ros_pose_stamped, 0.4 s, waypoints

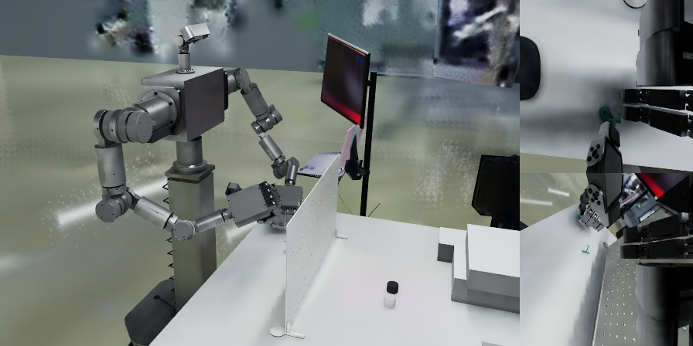R 338 -79 259, 9 68 -73, -98 18 5, 32, tips -108 -50 143, -113 -82 142, -90 -100 143, -51 -80 42, -35 -101 42. L 267 291 28, -15 32 -94, 74 -59 -32, 33, tips -109 59 139, -110 90 139, -89 109 141, -46 83 42, -29 104 40. Camera 898 -1679 1015, -32 88 -34, 94 34 0
right_pose: {position: {x: 0.3381, y: -0.0788, z: 0.2587}, orientation: {x: -0.588, y: 0.720, z: 0.252, w: 0.270}}
right_gripper: {position: 0.0320}
right_thumb: {thumb_x: -0.1080, thumb_y: -0.0501, thumb_z: 0.1431}
right_index: {index_x: -0.1128, index_y: -0.0821, index_z: 0.1425}
right_middle: {middle_x: -0.0902, middle_y: -0.0998, middle_z: 0.1431}
right_ring: {ring_x: -0.0509, ring_y: -0.0796, ring_z: 0.0425}
right_little: {little_x: -0.0345, little_y: -0.1012, little_z: 0.0420}
left_pose: {position: {x: 0.2672, y: 0.2910, z: 0.0275}, orientation: {x: -0.892, y: -0.415, z: -0.001, w: 0.178}}
left_gripper: {position: 0.0326}
left_thumb: {thumb_x: -0.1087, thumb_y: 0.0588, thumb_z: 0.1395}
left_index: {index_x: -0.1100, index_y: 0.0899, index_z: 0.1392}
left_middle: {middle_x: -0.0886, middle_y: 0.1089, middle_z: 0.1411}
left_ring: {ring_x: -0.0464, ring_y: 0.0834, ring_z: 0.0416}
left_little: {little_x: -0.0287, little_y: 0.1038, little_z: 0.0400}

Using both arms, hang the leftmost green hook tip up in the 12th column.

right_gripper: {position: 0.0297}
right_thumb: {thumb_x: -0.1078, thumb_y: -0.0494, thumb_z: 0.1437}
right_index: {index_x: -0.1129, index_y: -0.0822, index_z: 0.1425}
right_ring: {ring_x: -0.0512, ring_y: -0.0798, ring_z: 0.0419}
right_little: {little_x: -0.0348, little_y: -0.1013, little_z: 0.0414}
left_pose: {position: {x: 0.2677, y: 0.2915, z: 0.0271}, orientation: {x: -0.892, y: -0.415, z: -0.001, w: 0.177}}
left_gripper: {position: 0.0200}
left_thumb: {thumb_x: -0.1089, thumb_y: 0.0621, thumb_z: 0.1367}
left_index: {index_x: -0.1037, index_y: 0.0825, index_z: 0.1356}
left_middle: {middle_x: -0.0823, middle_y: 0.1011, middle_z: 0.1379}
left_ring: {ring_x: -0.0465, ring_y: 0.0835, ring_z: 0.0411}
left_little: {little_x: -0.0290, little_y: 0.1039, little_z: 0.0392}
